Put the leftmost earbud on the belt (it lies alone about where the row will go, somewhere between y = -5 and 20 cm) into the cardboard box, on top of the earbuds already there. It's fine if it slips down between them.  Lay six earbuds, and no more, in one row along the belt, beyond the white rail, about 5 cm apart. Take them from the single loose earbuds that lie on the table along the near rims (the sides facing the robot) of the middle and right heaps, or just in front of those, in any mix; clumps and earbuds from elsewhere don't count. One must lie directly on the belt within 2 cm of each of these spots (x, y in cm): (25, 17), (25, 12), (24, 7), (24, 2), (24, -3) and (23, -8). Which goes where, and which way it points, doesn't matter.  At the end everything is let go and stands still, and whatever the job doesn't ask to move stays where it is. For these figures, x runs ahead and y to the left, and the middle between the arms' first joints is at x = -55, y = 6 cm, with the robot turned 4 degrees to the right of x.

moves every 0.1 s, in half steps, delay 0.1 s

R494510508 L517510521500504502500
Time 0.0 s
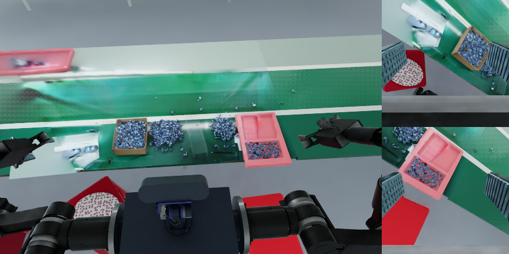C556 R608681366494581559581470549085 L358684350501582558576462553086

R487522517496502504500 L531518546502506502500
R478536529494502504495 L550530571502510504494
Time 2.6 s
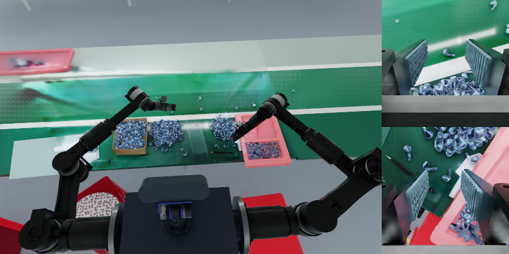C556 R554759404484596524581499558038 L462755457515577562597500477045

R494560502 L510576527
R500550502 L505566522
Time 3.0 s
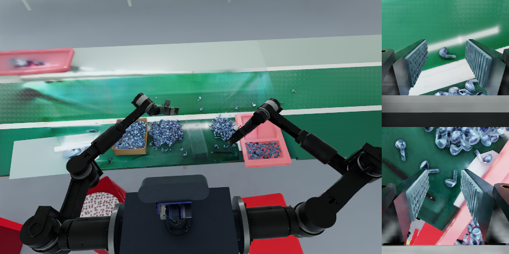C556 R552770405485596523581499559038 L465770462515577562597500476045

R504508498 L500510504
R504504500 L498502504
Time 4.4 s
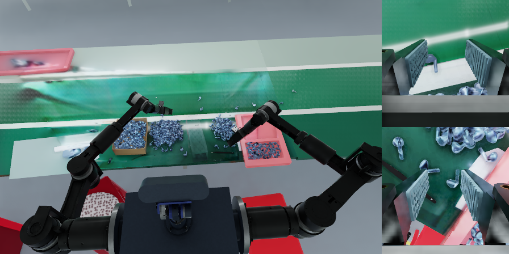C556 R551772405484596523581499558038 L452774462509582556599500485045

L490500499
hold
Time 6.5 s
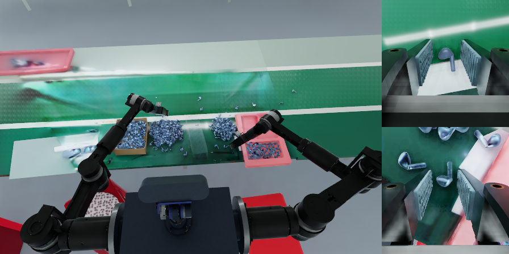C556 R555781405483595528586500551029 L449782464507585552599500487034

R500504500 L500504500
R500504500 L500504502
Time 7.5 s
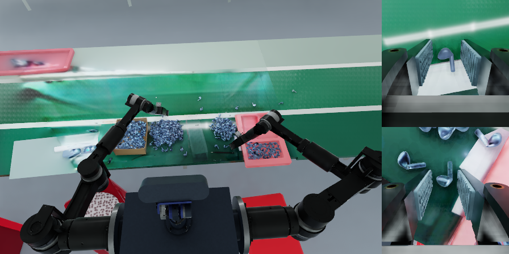C556 R555782405483594528586500551029 L449782464507585552599500487034

L500504500
L500504502
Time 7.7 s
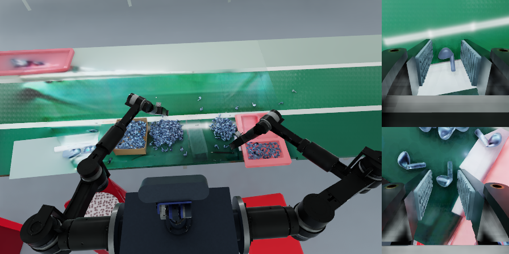C556 R555782405483594528586500551029 L448782464507585552599500487034

hold
L502504502
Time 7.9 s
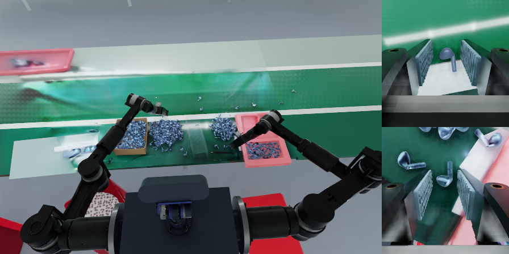C556 R555782405483594528586500551029 L448782464507585552599500487034

L502506502
L500500500
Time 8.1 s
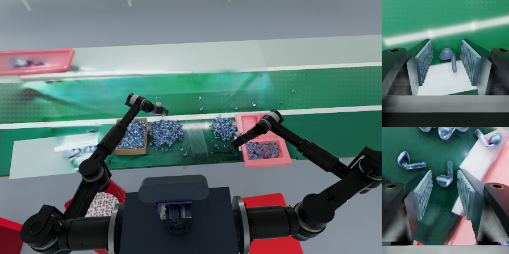C556 R555782405483594528586500551029 L448782464507585552599501486034

L500500500500500500500
L500496500
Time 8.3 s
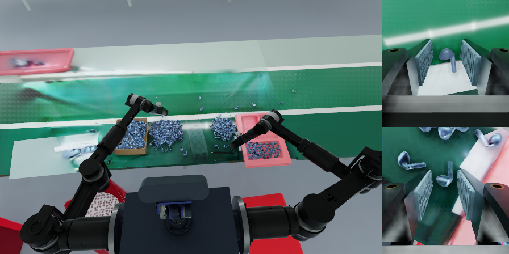C556 R555782405483594528586500551029 L448782464507585552599500486034

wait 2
R500498502500500500495 L500500500500498498495
R500496502500500500495 L500502500500498498495
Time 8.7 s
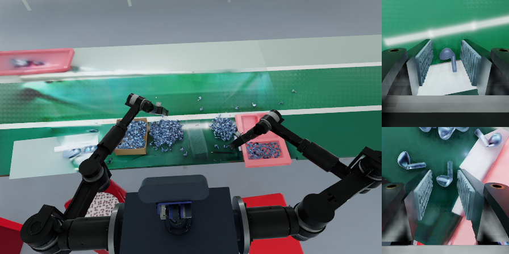C556 R555782405483594528586500551029 L448782464507585552599501486033

R500498502500500500493 L502502500500498500493
R500500502500500498493 L502500500500498500493
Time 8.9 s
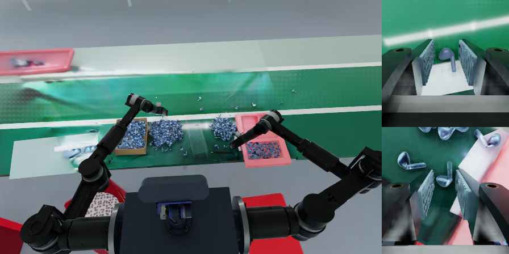C556 R555782405483594528586500551024 L448782464507585552599500487028

R500500500500500500493 L502500498500500498493
R500500500500498500493 L498500500500500498493
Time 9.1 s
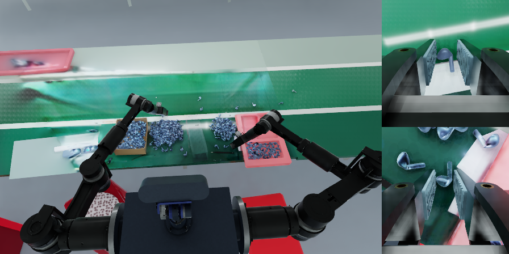C556 R555782405483594528586500551019 L449782464507585552599500487022

R500500500500500500493 L498500502500498500493
R498500500500500500495 L500500500500498500493
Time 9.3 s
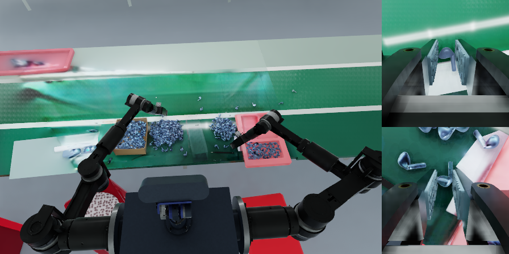C556 R555782405483594528586500551017 L448782464507585552599500487019

R500500500500500500495 L502500498500500500493
R500500500500500500507 L500500500500500500495
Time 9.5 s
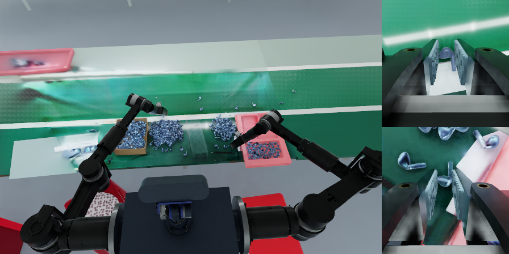C556 R555782405483594528586500551017 L449782464507585552599500487018

L500500500500500500495
L500500500500500500507
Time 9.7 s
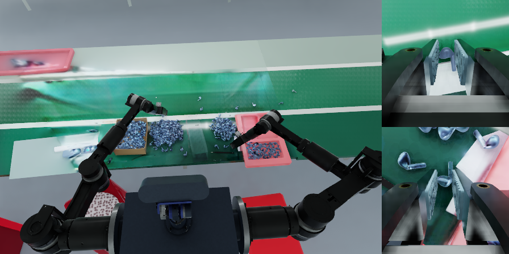C556 R555782405483594528586500551017 L449782464507585552599500487018

R500476496 L500488498
R500452492 L500476496
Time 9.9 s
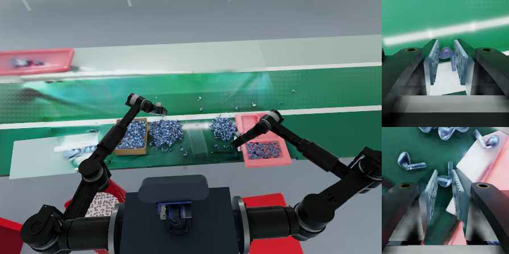C556 R555781405483594528586500551017 L449782464507585552599500487018

R479430513504500502500 L498460498
R460418534508500504500 L498448500
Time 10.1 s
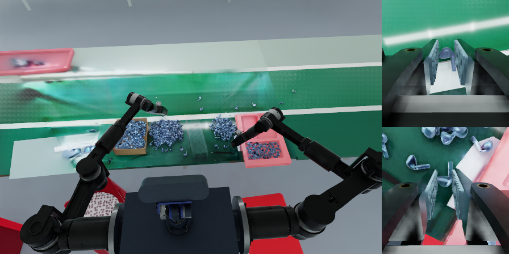C556 R555775405483594528586500551017 L449779463507585552599500487018

R428450558514500507500 L498434502
R405484576517500509500 L498422502
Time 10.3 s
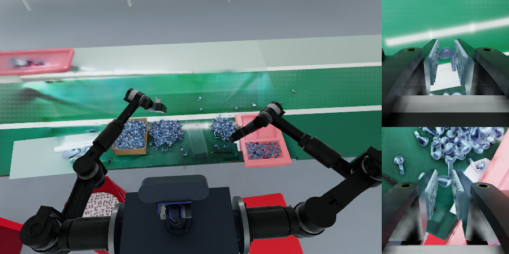C556 R549767410481593532586500550017 L449772463507585552599500487018

R395498578519498509500 L485426491
R395498580519500511500 L471432478498498500500
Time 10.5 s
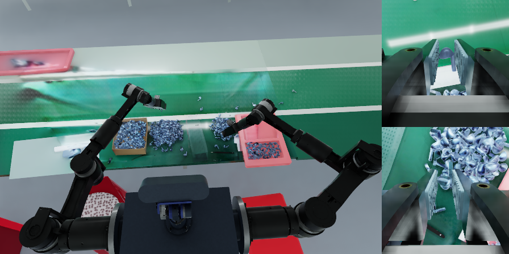C556 R539766418478590538587500550017 L448764463507585552599500487018

R395498578519500511500 L452456465
R395500578519500509500 L443480454496498500500
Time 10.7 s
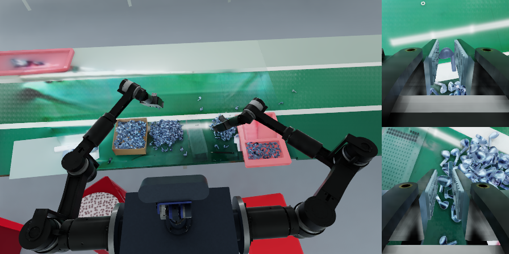C556 R528765427474585545587500549017 L445758460507585552599500488018

R395500578517498509500 L433494452496496502500
R395500578517498509500 L435496452498496502500
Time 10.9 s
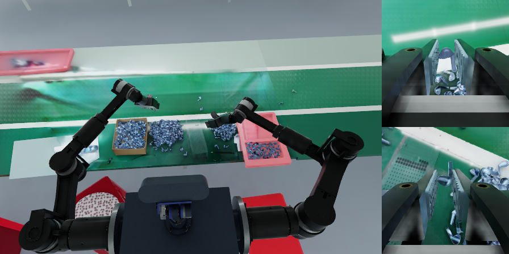C556 R517765436472581551587500549017 L439757454506586550599500489018

R395506576519500511500 L437500450496498500500
R397512574519500511500 L437500450496496500500
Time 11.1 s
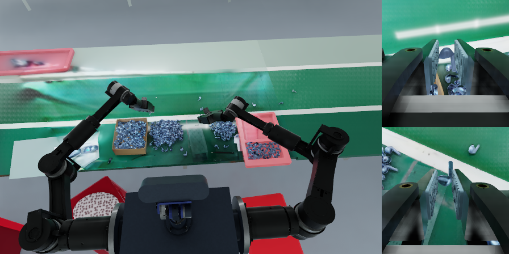C556 R503765448468574559587500549016 L430756448505587549600500490018

R399522572517500509500 L437500450496496502500
R400530568517498509507 L437500450
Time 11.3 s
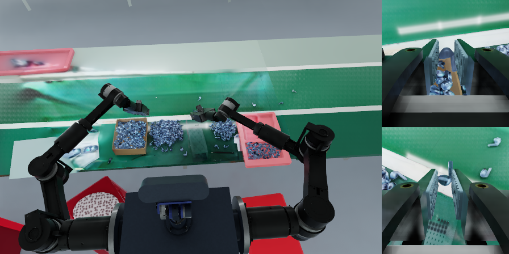C556 R493767456465569564588500548015 L424756442504588547600500491018

R402532564515498509500 L439500450496496500500
R406536562515500509500 L439500450496496500500
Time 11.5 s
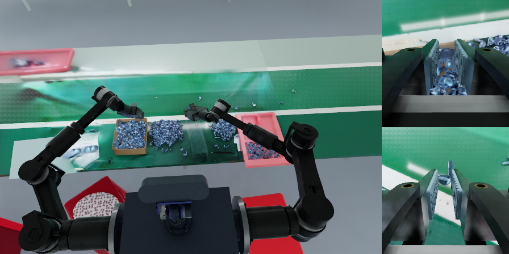C556 R483771464463563568588500548015 L417757436503589546600500493018

R433538546510500507507 L450508461
R458540530 L462518470498496500500
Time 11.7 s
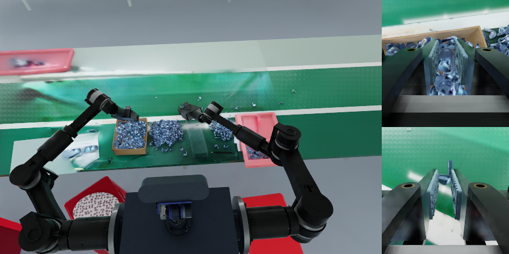C556 R477774469462560570588500548014 L413757433503589546600500493018

R475534523 L479522483
R481530513 L492524496
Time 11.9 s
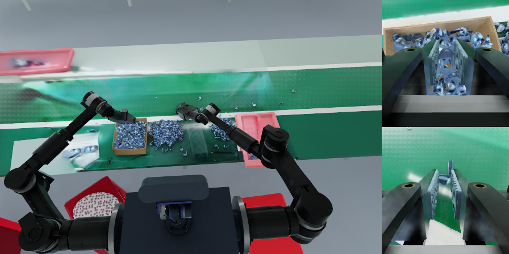C556 R474778473461559571588500548014 L410759430502589545600500495018

R488516503 L498514500
R490504495
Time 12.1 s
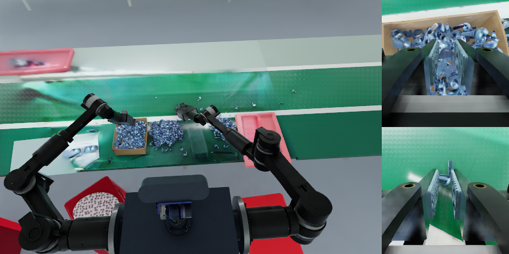C556 R473780474461559570587500548014 L409761430502589545600500495018

hold
hold
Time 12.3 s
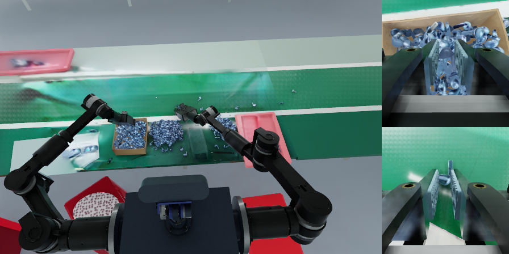C556 R472781473461560570588500548014 L409761430502589545600500495018

R502500500502500500516 L502500500500502500516
R502498502502500500516 L500500500500502500516
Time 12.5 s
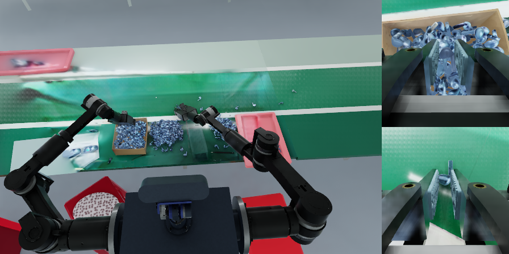C556 R472781473461559570588500548015 L409761430502589545600500495020

R509480491500498498513 L498488492500500500512
R519462479 L499476484
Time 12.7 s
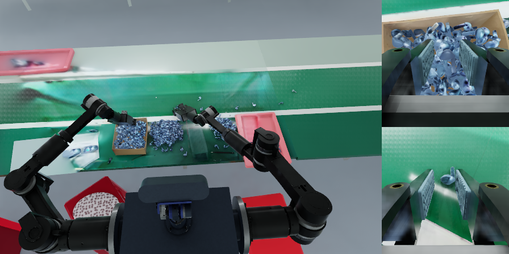C556 R471780472460559570587501549026 L409761429502589545600500494031

R550448463498490492500 L520474473494488496500
R572444444495482488500 L538476464489478491500
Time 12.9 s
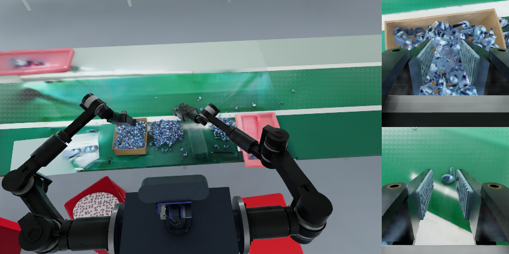C556 R474774467459561568585500552027 L410758426502590544600498500032

R592450435491478487500 L554486463485472489500
R595458424489474485500 L562496468483466489500
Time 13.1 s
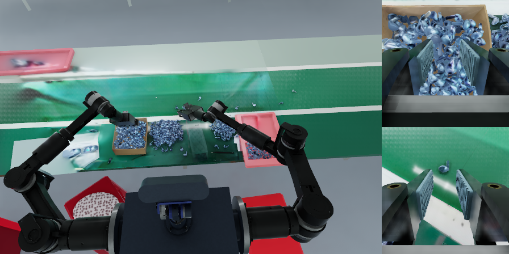C556 R483769460456565562580496561027 L416756422501592538599494511032

R601476422489474487500 L566500466483466491500
R601488420491472489500 L566500464483464491500
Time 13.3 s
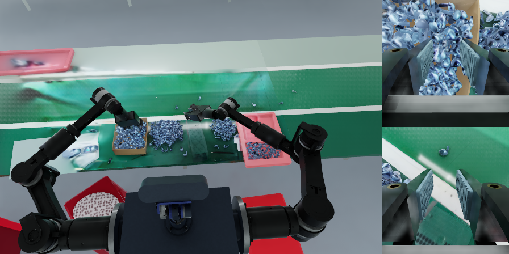C556 R491766453454569556574495567027 L421756419500594534597492522032

R603496416491472489505 L568500464483464491500
R601500416491470491505 L566502466482464493500
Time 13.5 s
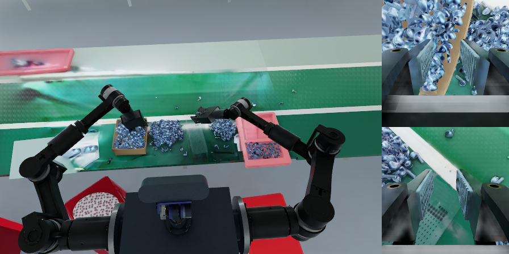C556 R501765443451573548564494576027 L428756416499596527592490538032

R599502416490470493505 L566512466484464495505
R601502416490470493500 L566520464484464497505
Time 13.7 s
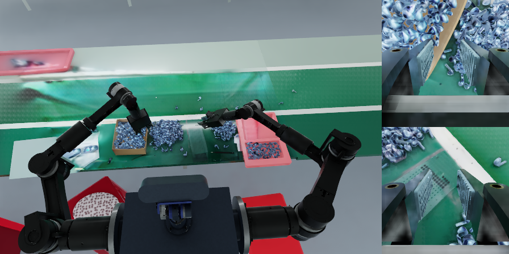C556 R511765434448576539553494584029 L434756412498598521585491552032

R599500414490468495500 L564534464484464497505
R599500414490470497500 L566548466484464497500
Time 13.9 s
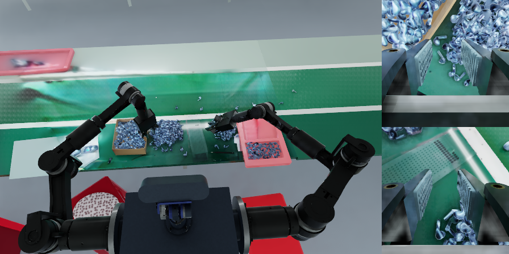C556 R522765424445578529541495591030 L441759409496599515576493564035

R595506416492472500500 L554554471486472499500
R591512419492472500500 L542556476490480501500
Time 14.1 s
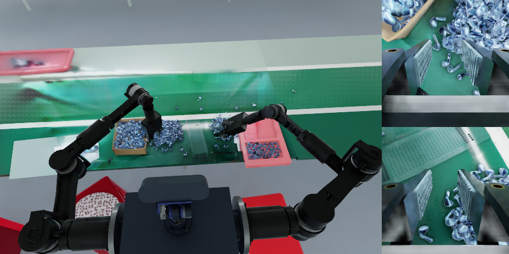C556 R532765415442579520529497596030 L447764405496600509567496574035

R561532448494482500505 L523548487494488500500
R532548474496494500505 L510538495
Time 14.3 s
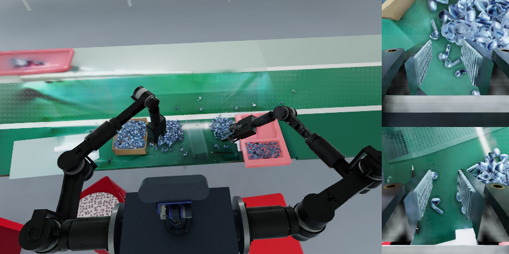C556 R540766408441580512519499598030 L451770403495600505561499579035

R513532487 L502520498
R504510496 L500504500
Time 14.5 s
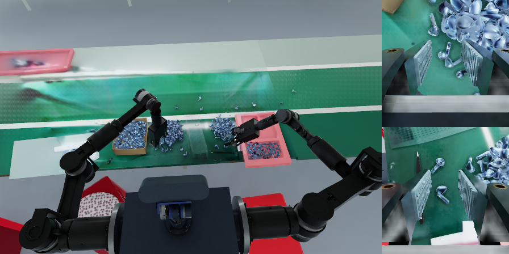C556 R542771405440580509516501599032 L452773402495600504561500579035

R502504498
R502504498
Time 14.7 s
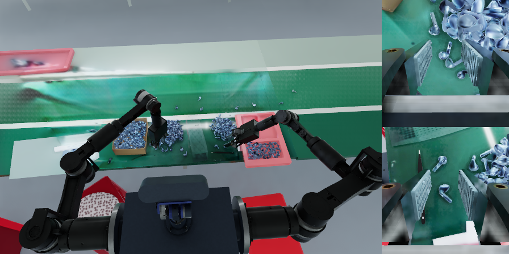C556 R542772405440580509516501599032 L452774402495600504561500580035

R504504498
R504502498
hold
R496524500 L504522494
R490544499 L507542488
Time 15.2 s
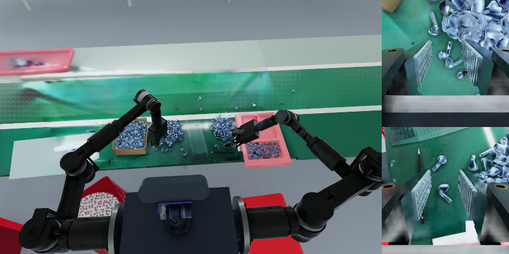C556 R542772405441580509517501599032 L452775402495600504561500580035

R492544500 L507544488
R492538500 L506538492
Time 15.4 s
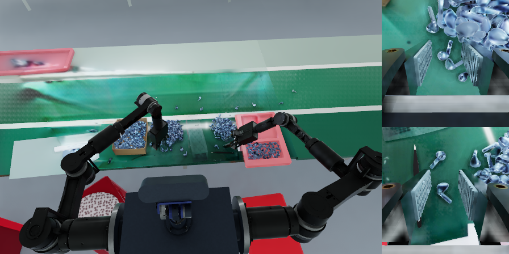C556 R542777405441580510517501599032 L452779402495600505561499579036

R496522500500500500495 L504520496500500500495
R498506498500500500495 L502504498500500500495
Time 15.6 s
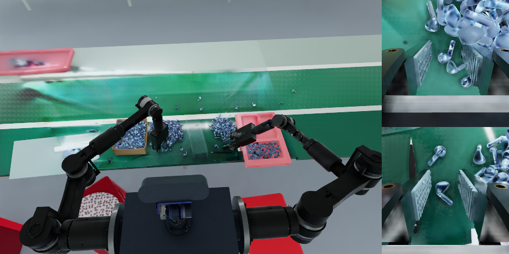C556 R541780405441580510517501599032 L453783401495600504560500580035

R502500500500500500493 L500500500500500500493
R502500500500500500493 L500500500500500500493
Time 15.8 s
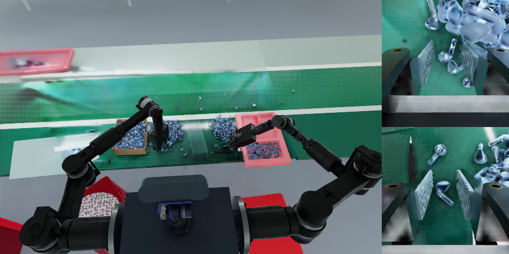C556 R541781405441580510517501599027 L453783401495600504560500580030

R500500498500500500493 L500500500500500500493
R500500500500500500493 L500500500500500500493
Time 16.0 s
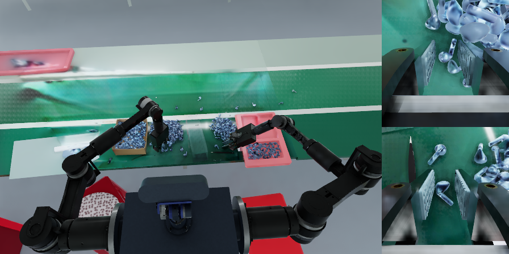C556 R541781405441580510517501599020 L453783401495600504560500580023

R500500500500500500493 L500500500500500500493
R500500500500500500493 L500500500500500500493
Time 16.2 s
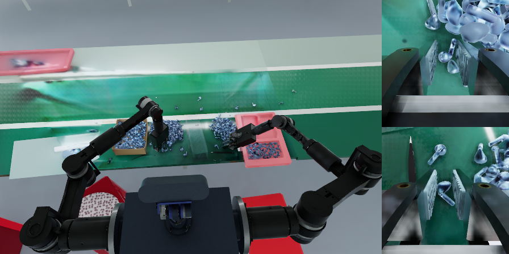C556 R541781405441580510517501599017 L453783401495600504560500580020

R500500500500500500494 L500500500500500500493
R500500500500500500495 L500500500500500500494
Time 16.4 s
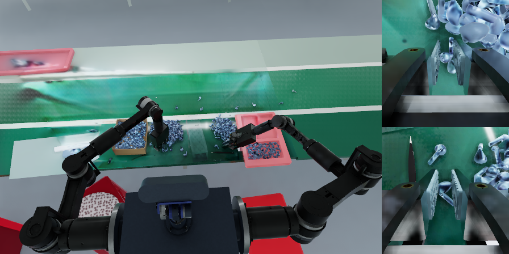C556 R541781405441580510517501599015 L453783401495600504560500580015

R500500500500500500495 L500500500500500500495
R500476496500500500507 L500478496500500500495
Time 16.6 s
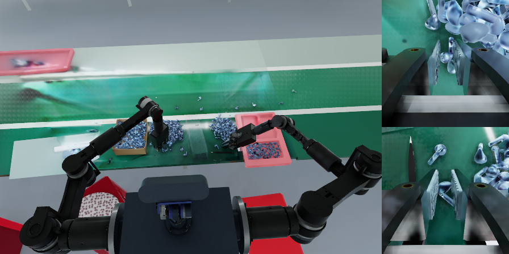C556 R541781405441580510517501599015 L453783401495600504560500580014

R502452492 L500458492500500500507
R483430519502508500500 L500428500500502500500
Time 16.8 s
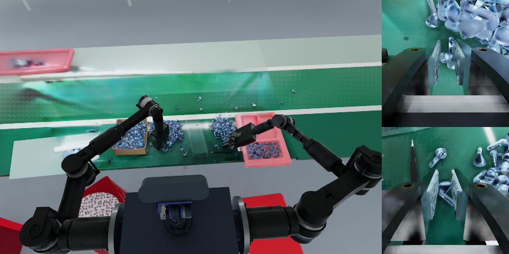C556 R540778405441580510516500599015 L453780400495600504561499579014

R465420546504518498500 L498406508502504500500
R441452577508528498500 L487422549512518501500
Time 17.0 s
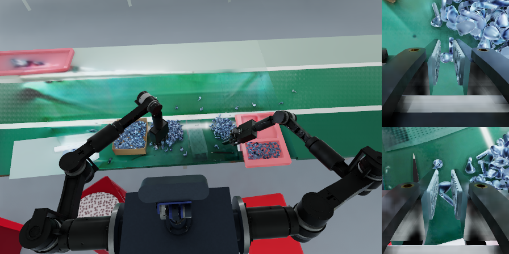C556 R539770408442580513523501597015 L453771400495600505561499579015

R422486597510536501500 L475444585520534501500
R416496599510536503500 L468470604526540504500
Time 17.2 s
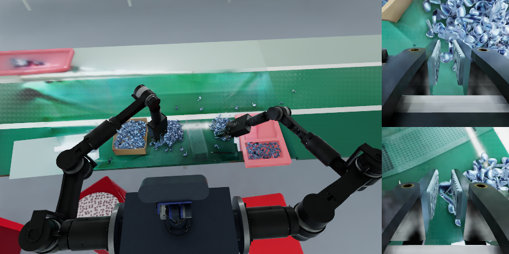C556 R532766417444580523535498594015 L452764407495599510569496572015

R416496599510536503500 L465490614528542504500
R414498599510534505500 L463498616528542508500
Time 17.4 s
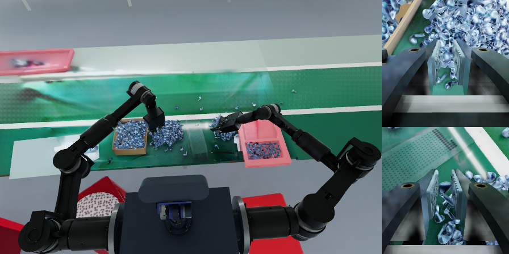C556 R521766430449578536553496585015 L447761422498597524583489555015

R412498601512534507500 L463498618529542510500
R414504599513534511500 L465502616529542512500
